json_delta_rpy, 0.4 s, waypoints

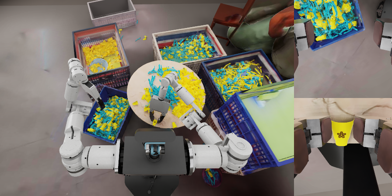R 362 -37 16, -30 12 -95, -36 -93 -1, 44. L 438 430 221, -9 -2 -100, -67 -74 8, 102. Camera -102 27 1354, 46 1 -89, 0 -100 -1

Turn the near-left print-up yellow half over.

{"right": {"position": {"x": 0.2, "y": -0.9, "z": -2.2}, "rotation": {"roll": 0.0, "pitch": -0.1, "yaw": -0.1}, "grip": 0.29}, "left": {"position": {"x": 0.0, "y": 0.1, "z": 0.1}, "rotation": {"roll": 0.0, "pitch": 0.0, "yaw": 0.1}}}
